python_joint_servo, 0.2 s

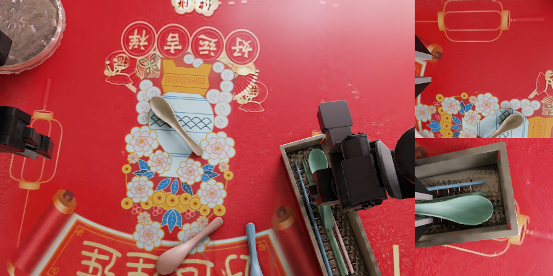R joints -66 -53 102 -107 -132 34 -58, 300 -190 33, -1 0 -100, 21 -98 0, 23. L joints -52 80 -65 -108 143 59 48, 319 302 162, 0 -25 -97, 0 -97 25, 21. Camera 151 17 851, 29 2 -96, 7 -100 0
right.servo_j([-1.152, -0.929, 1.773, -1.876, -2.307, 0.600, -1.010])
right.gripper.move(0.023)
left.servo_j([-0.906, 1.391, -1.131, -1.877, 2.500, 1.034, 0.838])
left.gripper.move(0.021)

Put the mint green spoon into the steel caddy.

right.servo_j([-1.179, -0.959, 1.756, -1.933, -2.357, 0.609, -1.058])
right.gripper.move(0.030)
left.gripper.move(0.022)
